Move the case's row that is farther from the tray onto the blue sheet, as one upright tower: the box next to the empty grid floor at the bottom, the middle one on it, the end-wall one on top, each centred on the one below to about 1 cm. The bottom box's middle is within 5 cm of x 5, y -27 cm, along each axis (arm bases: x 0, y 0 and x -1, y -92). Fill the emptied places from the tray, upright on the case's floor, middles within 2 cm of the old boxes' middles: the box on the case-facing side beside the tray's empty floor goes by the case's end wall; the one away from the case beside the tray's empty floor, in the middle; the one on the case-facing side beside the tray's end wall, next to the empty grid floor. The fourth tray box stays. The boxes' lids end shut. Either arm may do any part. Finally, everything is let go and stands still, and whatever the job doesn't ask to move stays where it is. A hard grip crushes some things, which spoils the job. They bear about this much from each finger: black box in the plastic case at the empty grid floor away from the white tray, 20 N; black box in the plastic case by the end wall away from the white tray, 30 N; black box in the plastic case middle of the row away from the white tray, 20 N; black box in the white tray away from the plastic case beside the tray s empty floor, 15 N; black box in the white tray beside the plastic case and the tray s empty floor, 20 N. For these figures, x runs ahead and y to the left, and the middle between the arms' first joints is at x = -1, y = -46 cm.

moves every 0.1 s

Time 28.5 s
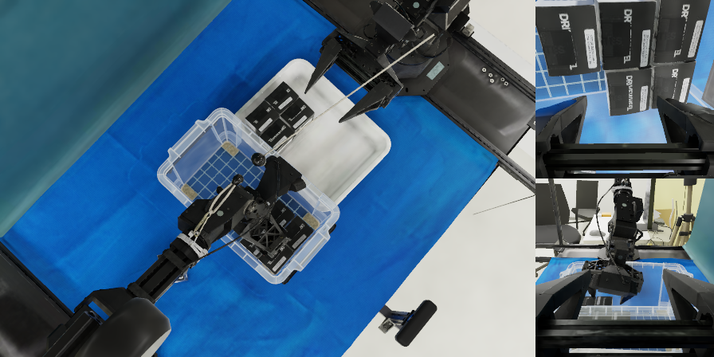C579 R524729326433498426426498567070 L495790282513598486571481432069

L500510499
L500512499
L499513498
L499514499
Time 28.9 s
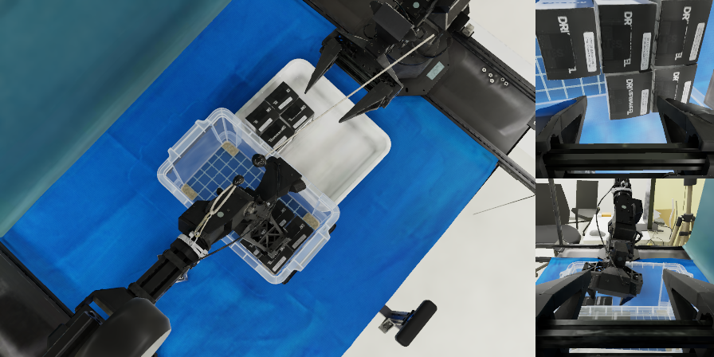C579 R524729326433498426426498567070 L495791282514598486571481432069

L499514499
L499514499
L499514498
L498514498
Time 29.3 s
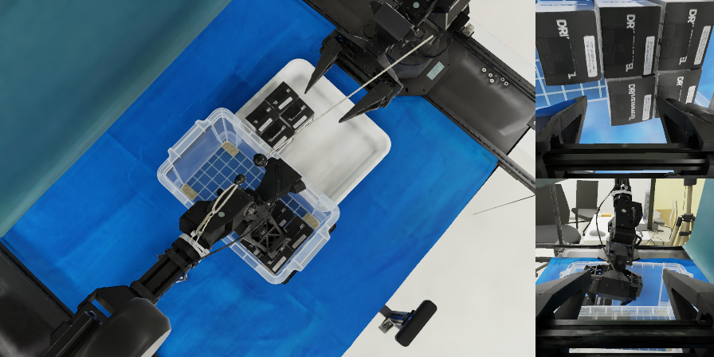C579 R524729326433498426426498567070 L495793282514598486571481432069

L498514498
L499515498
L498515498
L500500500500500500500
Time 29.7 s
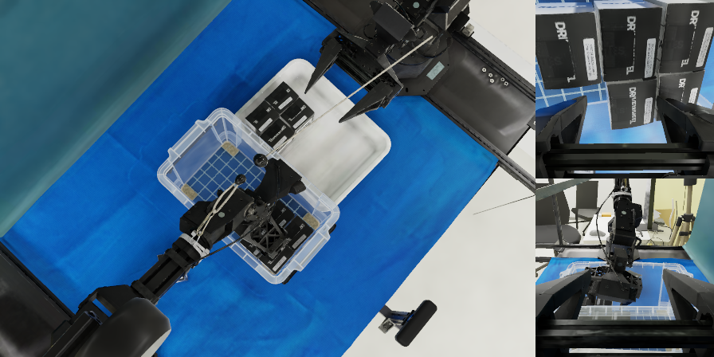C579 R524729326433498426426498567070 L496794282514598487571480432069

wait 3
L497503502
L495505504
L491505508
L487505511
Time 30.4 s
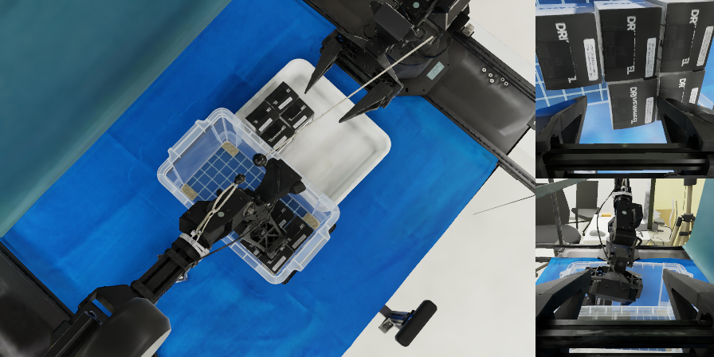C579 R524729326433498426426498567070 L495794283515598487570480431069

L487505511
L488505510
L489505510
L490504509
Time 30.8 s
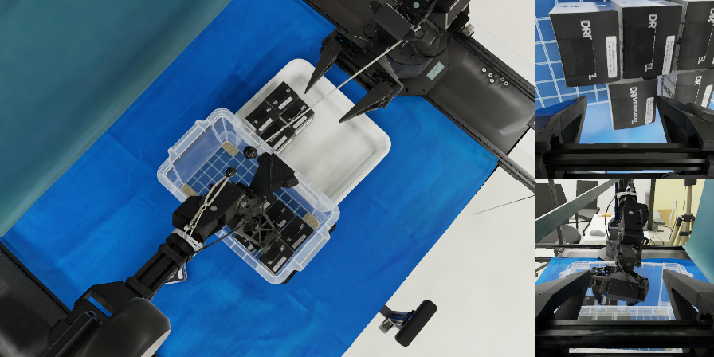C579 R524729326433498426426498567070 L492794285515598487570480431069

L491505509
L491504509
L491504509
L491505510
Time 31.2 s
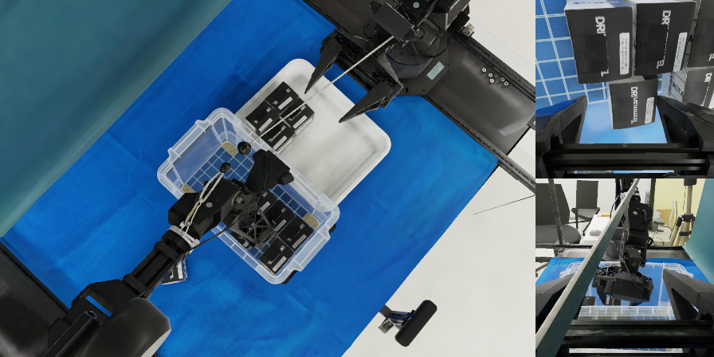C579 R524729326433498426426498567070 L490794287515598487570480431069

L491505510
L494504508
L496503508
L497504507
